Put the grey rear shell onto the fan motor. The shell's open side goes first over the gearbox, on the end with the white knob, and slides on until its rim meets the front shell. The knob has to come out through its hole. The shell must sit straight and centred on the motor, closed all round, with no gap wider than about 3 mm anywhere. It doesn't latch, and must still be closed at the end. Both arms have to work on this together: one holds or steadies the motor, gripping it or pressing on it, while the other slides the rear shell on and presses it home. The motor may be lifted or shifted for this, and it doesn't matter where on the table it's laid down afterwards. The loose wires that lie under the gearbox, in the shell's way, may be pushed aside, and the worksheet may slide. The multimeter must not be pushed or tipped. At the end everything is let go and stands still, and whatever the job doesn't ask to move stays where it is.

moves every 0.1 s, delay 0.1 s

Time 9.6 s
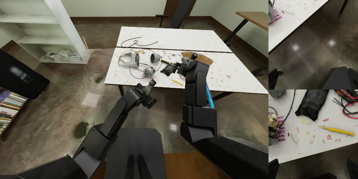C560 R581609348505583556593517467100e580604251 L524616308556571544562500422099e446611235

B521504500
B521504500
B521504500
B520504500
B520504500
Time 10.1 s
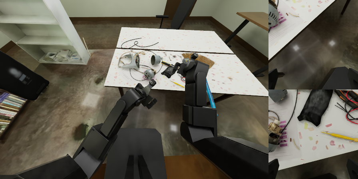C560 R581608349504583556593517467100e580603252 L524614309555571544563500422099e446609235

B520504500
B520504500
B521504500
B521504500
B521504500
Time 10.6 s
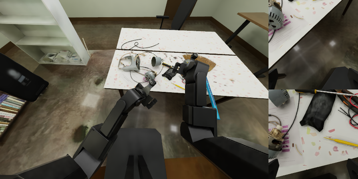C560 R582610347504583556593517467100e581604250 L525616306555571544563500422099e448611233

B521504500
B520504500
B520504500
B520504500
B520504500
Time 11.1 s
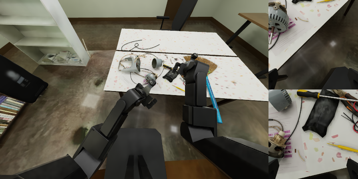C560 R581608350504583556593517467100e581603252 L525614309555571544563500422099e447609236

B521504500
B521504500
B521504500
B521504500
B520504500
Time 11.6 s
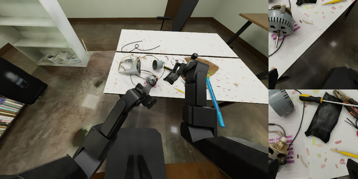C560 R580609347504583556593517469100e580604249 L524615306555571545564500423099e447610231

B520504500
B520504500
B520504500
B521504500
B521504500
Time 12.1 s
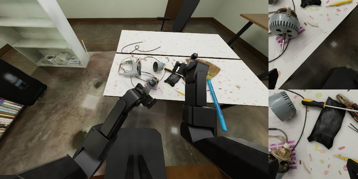C559 R583606349504583556593517468100e583600252 L527612309555571544563500423099e449607234

B521504500
B521504500
B520504500
B520504500
B520504500
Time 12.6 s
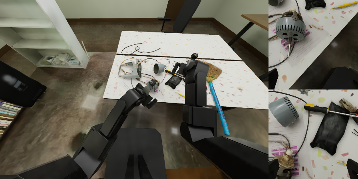C559 R581608350504583556593517468100e581603252 L525614309555571545563500423099e448609234

B520504500
B521504500
B521504500
B521504500
B521504500
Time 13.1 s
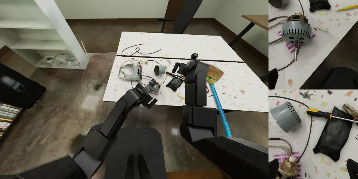C560 R582611348504583556593517467100e582605251 L526617308555571544563500422099e448612234

B520504500
B520504500
B520504500
B520504500
B521504500
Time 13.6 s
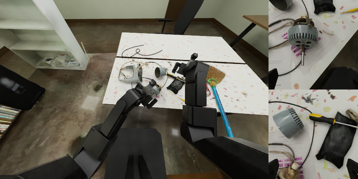C560 R580608348504583556593517467100e580602251 L524614308555571544563499422099e446609234

B521504500
B516504500
B511503500
B506502500
hold
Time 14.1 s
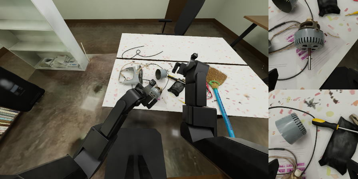C560 R580609349505583556593517466100e579604251 L523615309556571544562499422099e445610236

hold
hold
R498505505498505506500 L501513503502500498480
R496511511496511511500 L503526506505499495480
R492516515495513514500 L499543505503499497469
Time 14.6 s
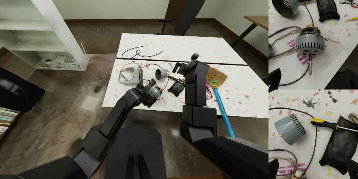C560 R581610349505583555590521462100e578604252 L525615311559565548562500422084e444610235

R491516517495513514500 L499549499500500498481
R494517515495513514500 L499549500500499498470
R494518515494514514500 L501546500501499497482
R492518515494514514500e489492520 L499535496499500499490
R490517516495512514500e492491520 L497522493497501502500
